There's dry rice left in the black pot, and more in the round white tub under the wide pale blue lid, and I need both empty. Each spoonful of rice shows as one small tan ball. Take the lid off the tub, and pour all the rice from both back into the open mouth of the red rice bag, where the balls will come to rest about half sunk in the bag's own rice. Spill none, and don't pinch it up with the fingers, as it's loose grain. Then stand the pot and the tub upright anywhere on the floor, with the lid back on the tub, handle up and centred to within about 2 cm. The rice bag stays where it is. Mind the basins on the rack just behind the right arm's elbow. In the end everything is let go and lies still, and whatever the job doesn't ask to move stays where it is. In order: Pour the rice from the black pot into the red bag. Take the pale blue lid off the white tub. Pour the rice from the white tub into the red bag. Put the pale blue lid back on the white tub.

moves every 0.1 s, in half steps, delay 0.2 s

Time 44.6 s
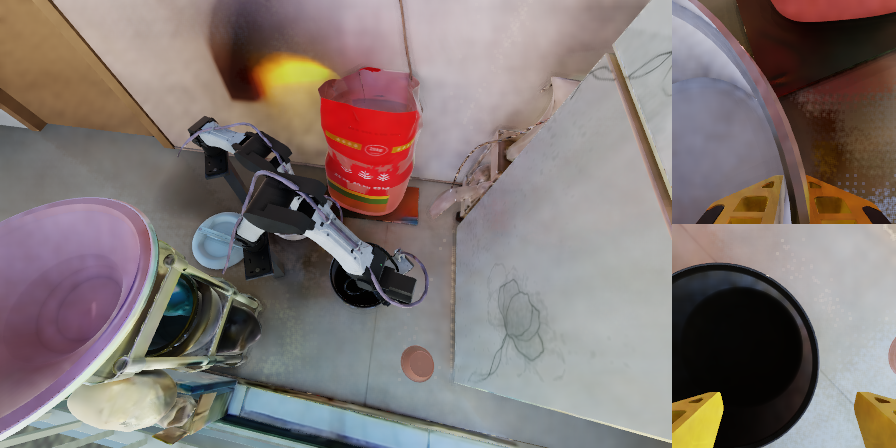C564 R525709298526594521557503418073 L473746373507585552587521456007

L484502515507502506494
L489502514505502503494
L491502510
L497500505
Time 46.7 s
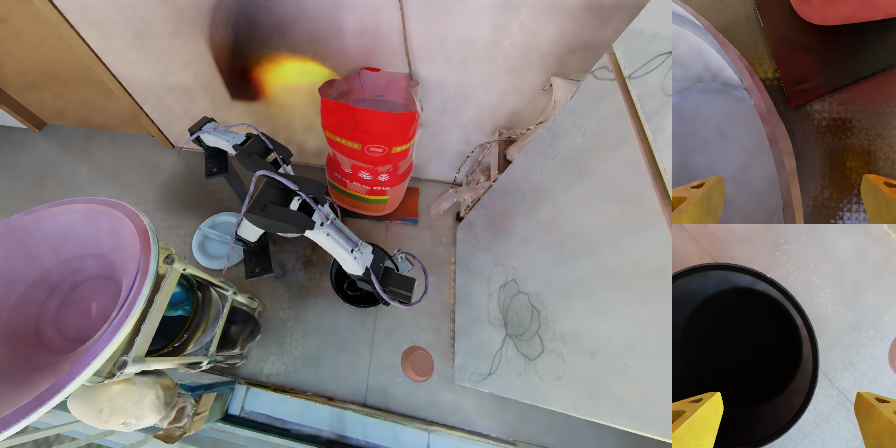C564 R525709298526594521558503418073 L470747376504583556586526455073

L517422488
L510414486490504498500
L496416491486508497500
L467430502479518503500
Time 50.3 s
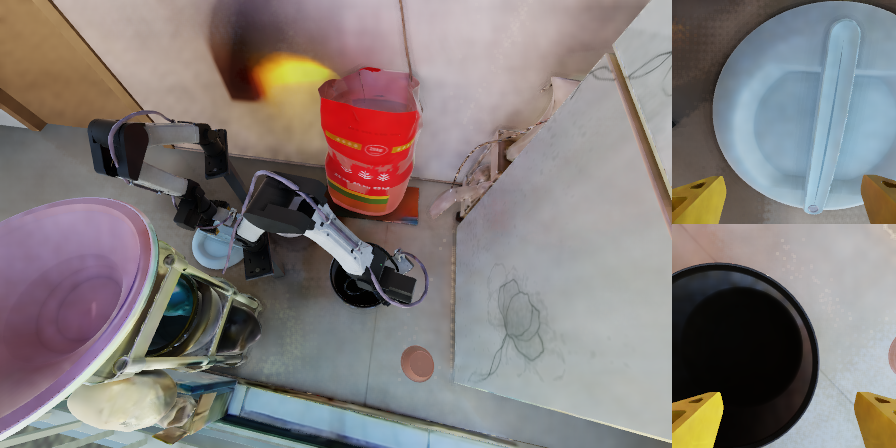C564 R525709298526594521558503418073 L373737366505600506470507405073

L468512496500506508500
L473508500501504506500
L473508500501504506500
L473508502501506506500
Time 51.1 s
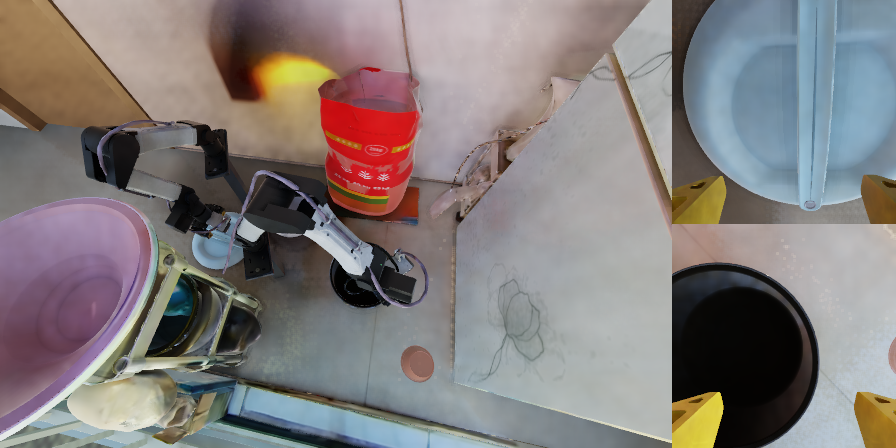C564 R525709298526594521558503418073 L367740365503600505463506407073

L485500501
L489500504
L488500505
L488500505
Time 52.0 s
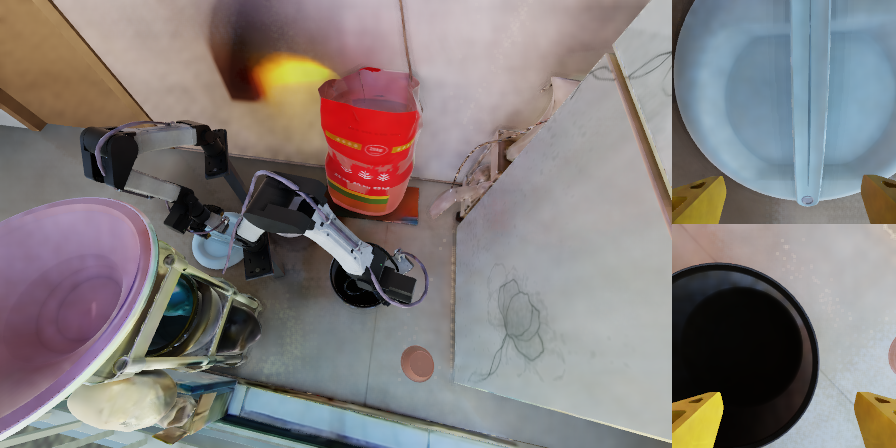C564 R525709298526594521558503418073 L365741365501600505462505407073

hold
hold
L500510498
L499522496
L500548498500500498494
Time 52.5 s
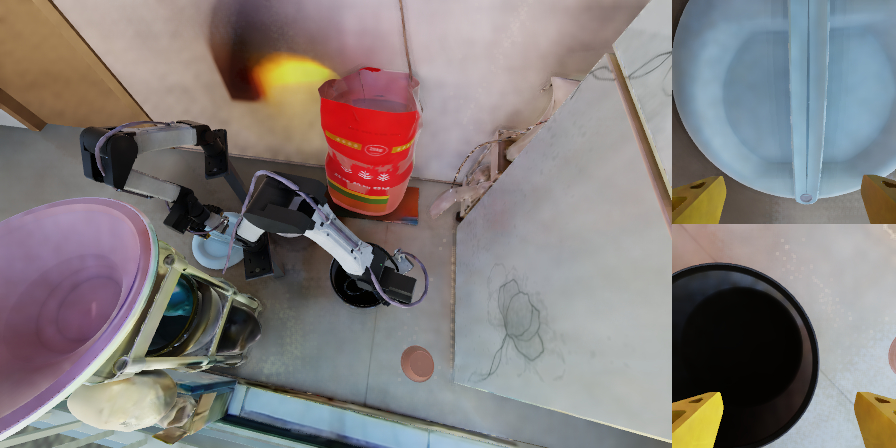C564 R525709298526594521558503418073 L364741365500600504462504407073

L499568494500500498494
L498578491500500498492
L499578494502498499495
L499568496502498499493
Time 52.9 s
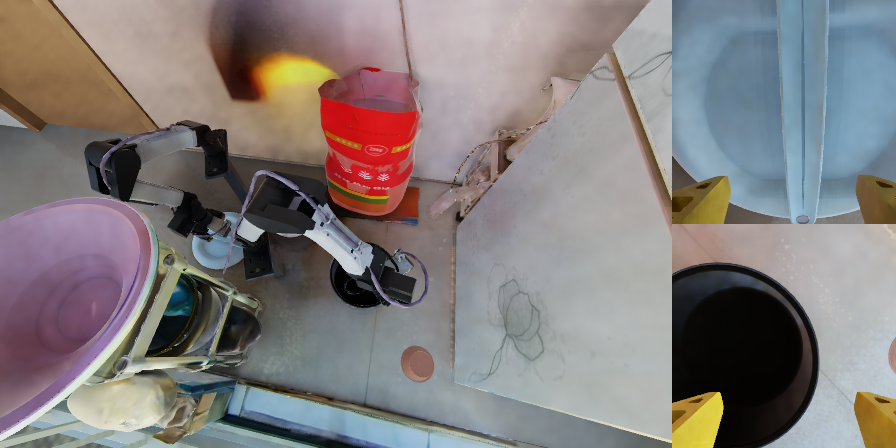C564 R525709298526594521558503418073 L364750363500600504462504407065

L501560496500498498495
L500540498
L502524500
L502512500
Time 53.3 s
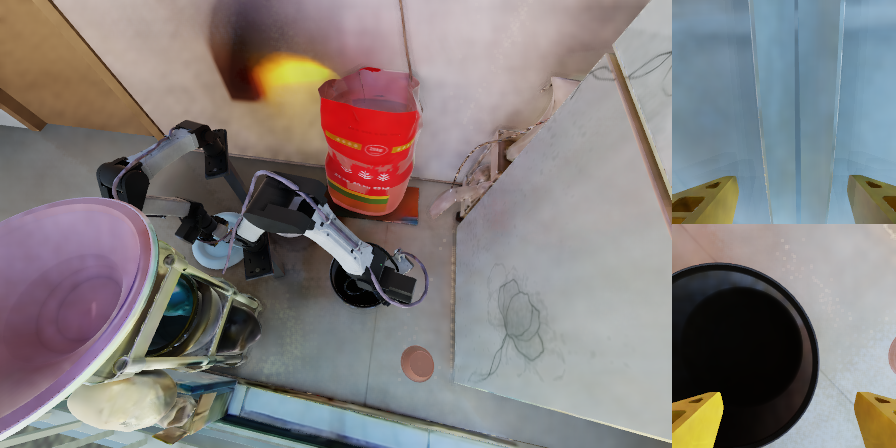C564 R525709298526594521558503418073 L363761362500600504463504407058

L504508501
L503506503
L504504501
L504504501500500498460
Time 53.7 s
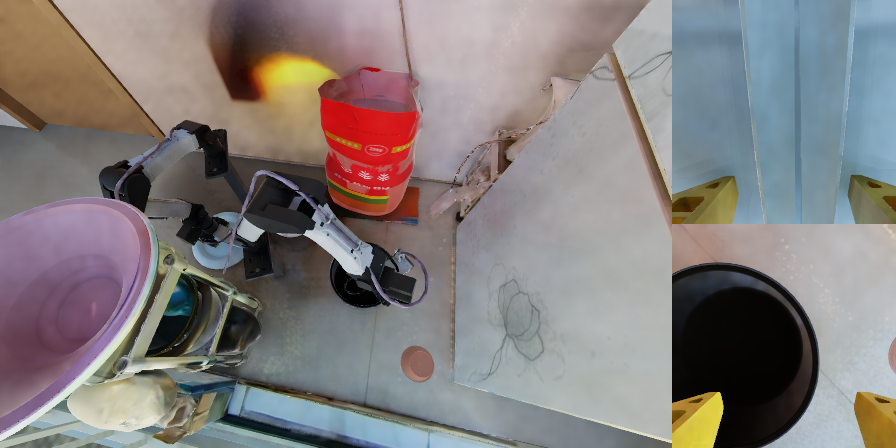C564 R525709298526594521558503418073 L363761363500600504463504407058

L504504501500500498460
L503504503500500498463
L505504503502500499474
L505504505502500499474
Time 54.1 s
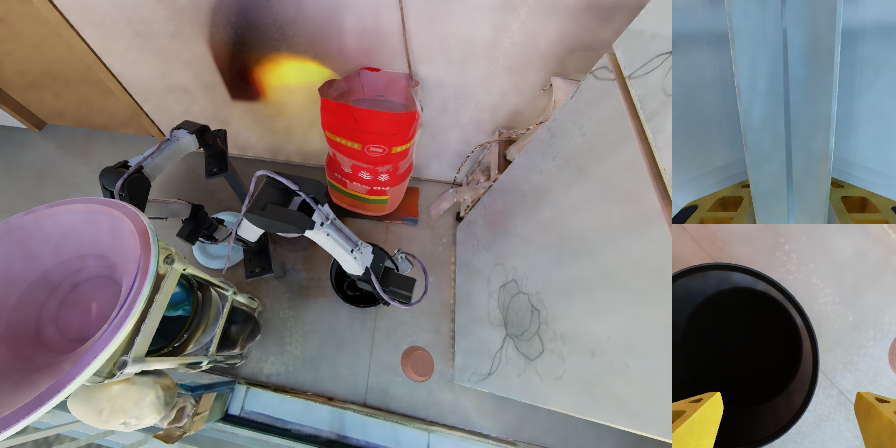C564 R525709298526594521558503418073 L363761362500600504463504407026

L503504503500502498474
L503490503
L503476503
L502438499
L501398496
L497362487
L493352476493500503490
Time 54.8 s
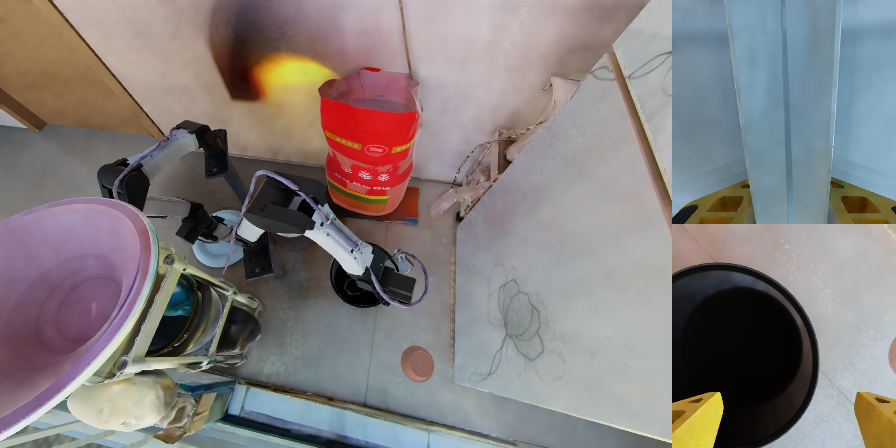C564 R525709298526594521558503418073 L364755365502600507463507407026

L505352479491496502490
L518356486491492502490
L536382494491482502490
L550406496492476500490
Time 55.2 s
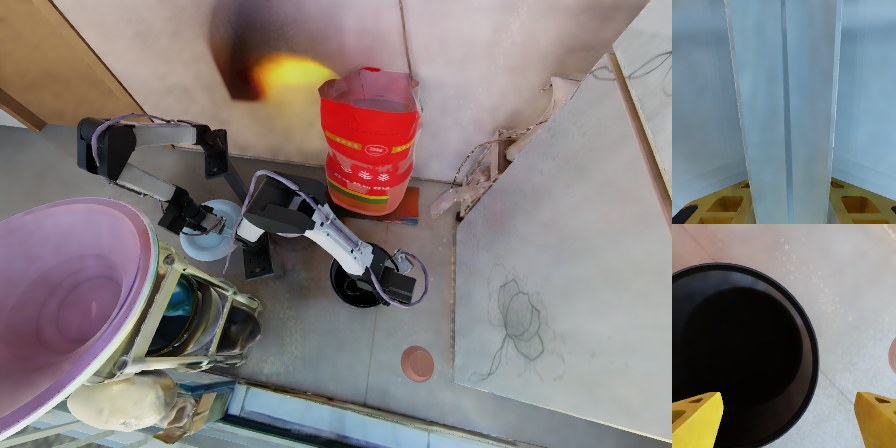C564 R525709298526594521558503418073 L364731363501600506465506407026

L567436506492468498490
L575450505490462498490
L578464508491460496490
L578474510491458494490
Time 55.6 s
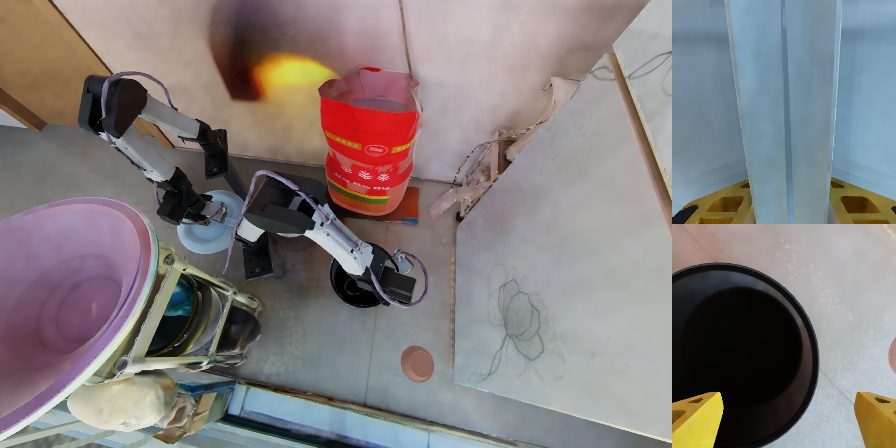C564 R525709298526594521558503418073 L374719363499600503481503402026

L569482510491462494490
L564488509491466494490
L568490506489462495490
L576490508487458495490
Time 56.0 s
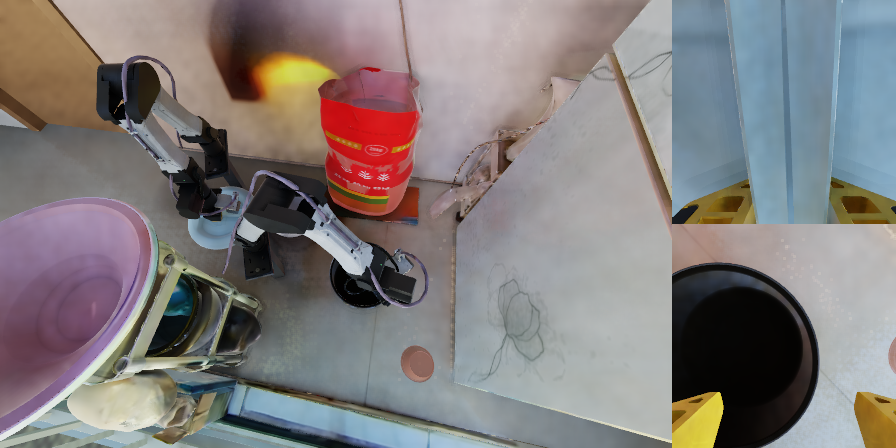C564 R525709298526594521558503418073 L385717366500600501503501400026

L583490516489454495490
L582492519492454498490
L581492521494454499490
L579494523494454501490
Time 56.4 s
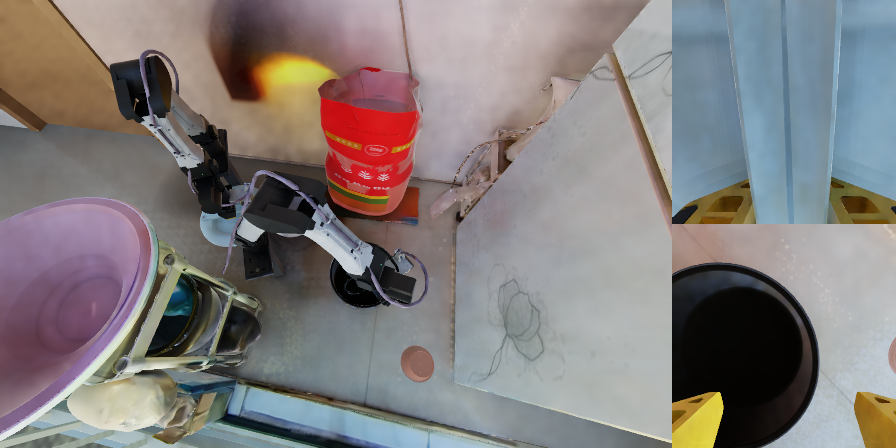C564 R525709298526594521558503418073 L398717368501600497531497405026

L576496524494456501490
L576498524493458503490
L578500527495458503490
L580500527497458503490
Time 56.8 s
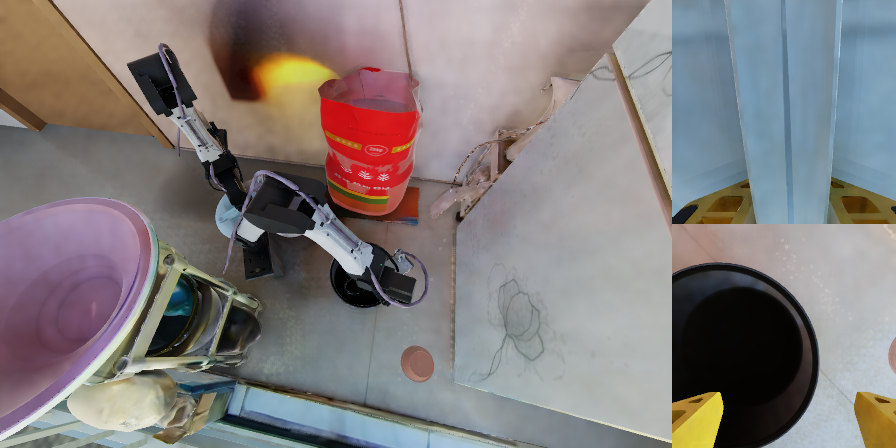C564 R525709298526594521558503418073 L412717374501600497558497418026

L579502529501460506490
L575504532504462507490
L573512532505466505490
L569516529505470503490
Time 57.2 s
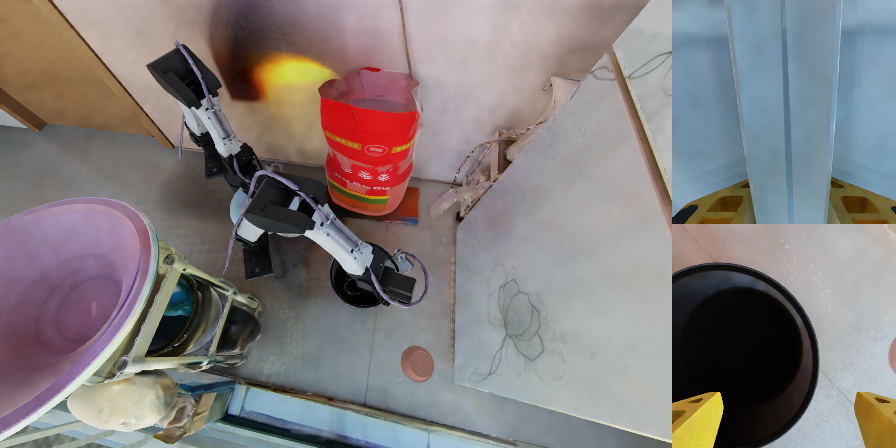C564 R525709298526594521558503418073 L425718379499600498578500437026

L550514522503480503490
L539516519503484503490
L533518518504488501490
L533518518504488501490
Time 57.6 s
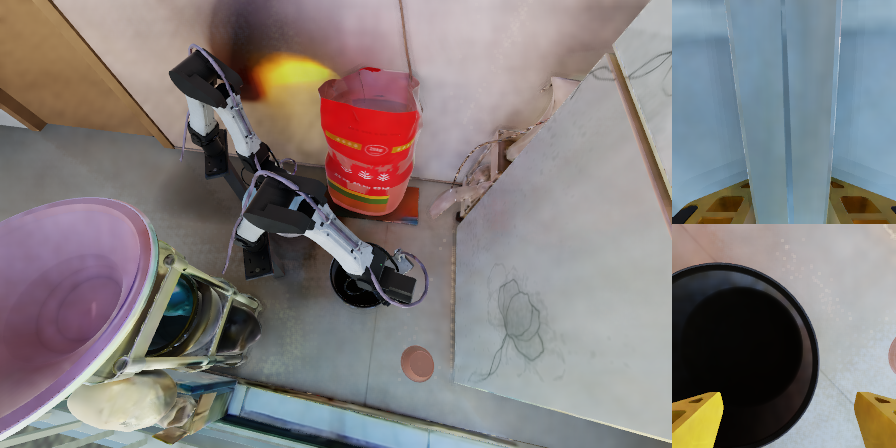C564 R525709298526594521558503418073 L434721383497600500586503449026

L531514518502490499490
L530510513502490499490
L522506511502494499490
L522506509501494496490
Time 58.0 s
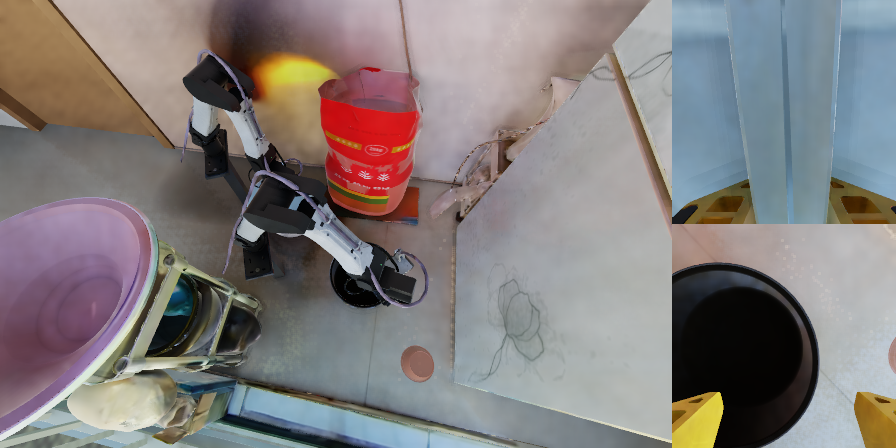C564 R525709298526594521558503418073 L438725385494600500589505454026

L522506511501494496490
L522508511501494496490
L524508510501494496490
L523506507
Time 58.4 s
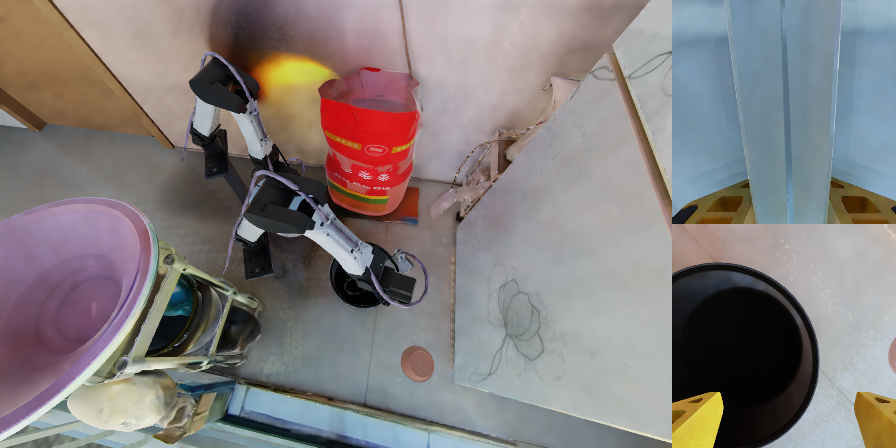C564 R525709298526594521558503418073 L439727386494600501590506456026

L519502507
L515498506
L515498506
L515498506
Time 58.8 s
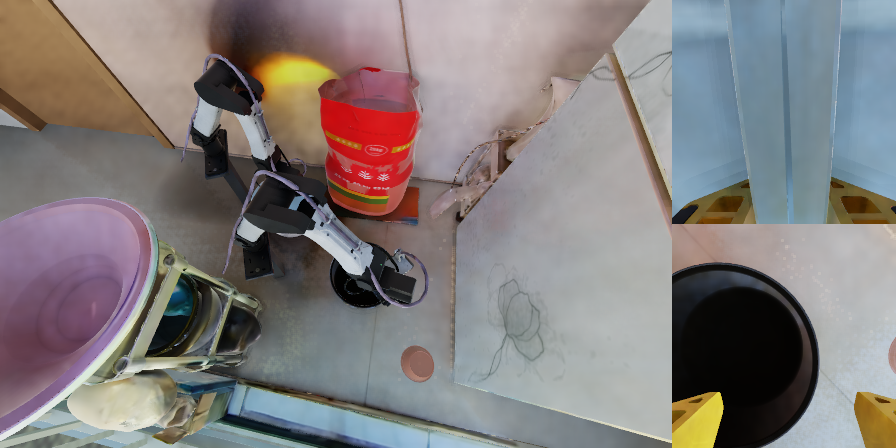C564 R525709298526594521558503418073 L440728387494600501590506457026

L514498503
L508498502
L503498503
hold
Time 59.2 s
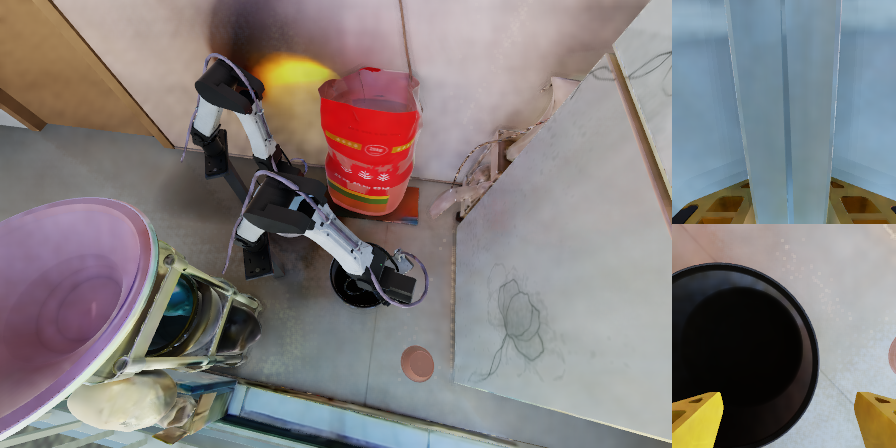C564 R525709298526594521558503418073 L441728387495600500591505458026

hold
hold
hold
hold
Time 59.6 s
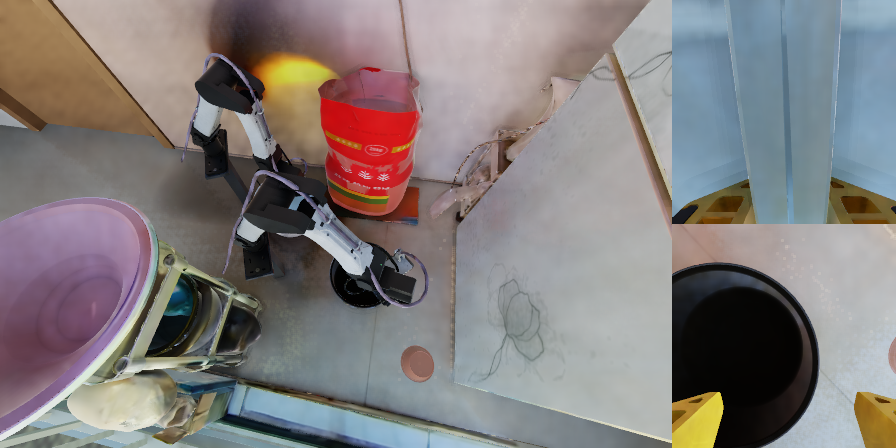C564 R525709298526594521558503418073 L442728387495600501591505458026

L502508499
L505516497
L503524497
L498530500
L496530499
L494528501
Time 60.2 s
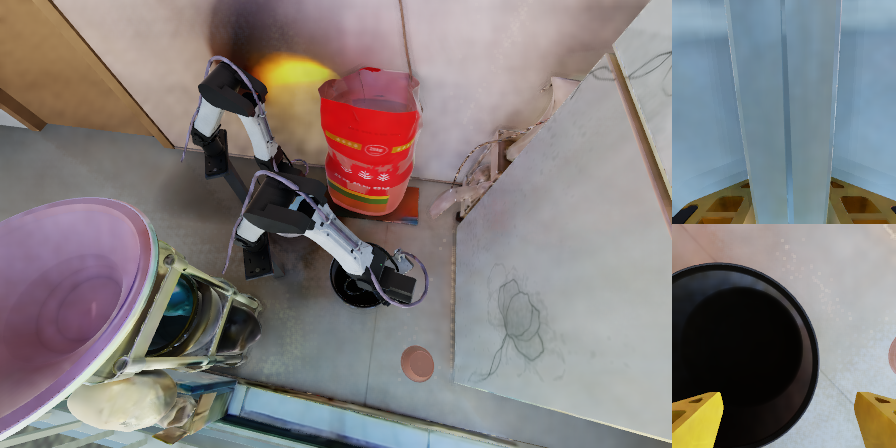C564 R525709298526594521558503418073 L443730387496600500591503458026

L494524501
L499522498
L499520498
L499514498
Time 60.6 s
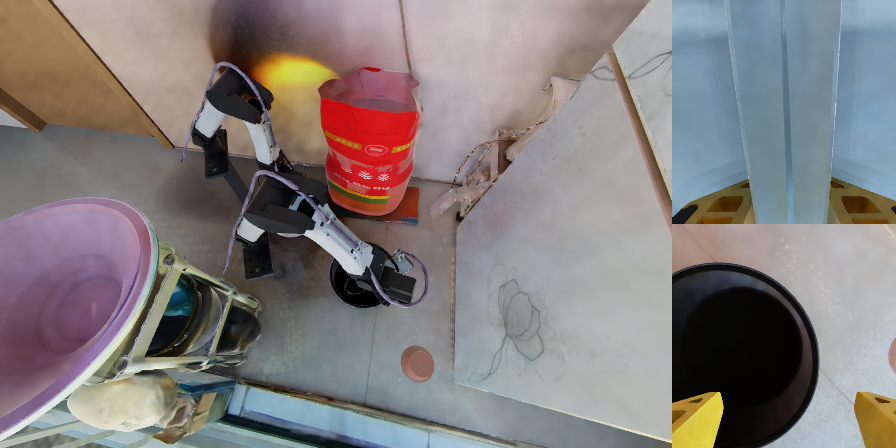C564 R525709298526594521558503418073 L443734387496600501591504458026

L499514498
L499514498
L497514497
L499514498
L496514499501500502540
L499514498501500502540
L496512499501500502537
L494506501500500502510
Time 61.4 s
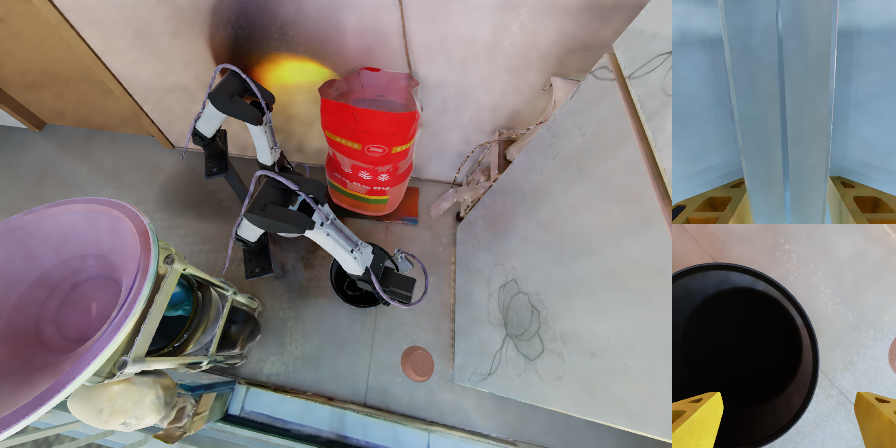C564 R525709298526594521558503418073 L443735387496600501591504458063

L499508498500500500505
L499508498
L499508496
L499508498
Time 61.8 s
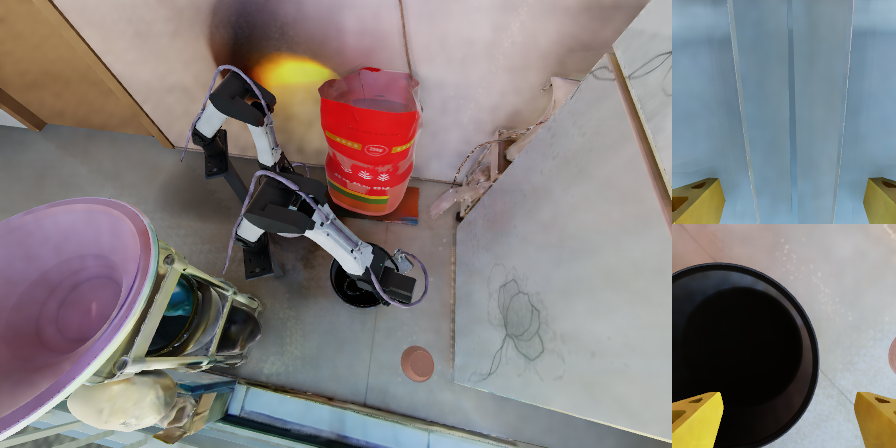C564 R525709298526594521558503418073 L442735387495600502591505458072

L499500498
L499492498
L499468496
L499444498
L501408496
L501386496
L499378498
L499378498
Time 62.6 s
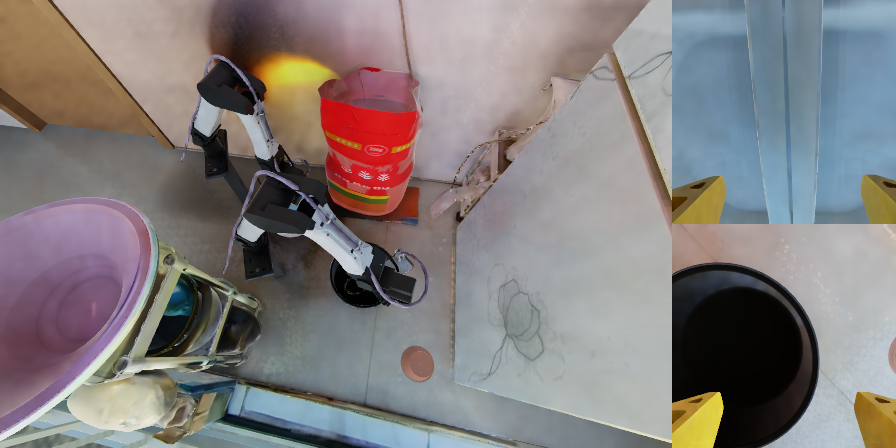C564 R525709298526594521558503418073 L443723387494600502591506458073

L496406499
L501432496
L503464497
L503478497
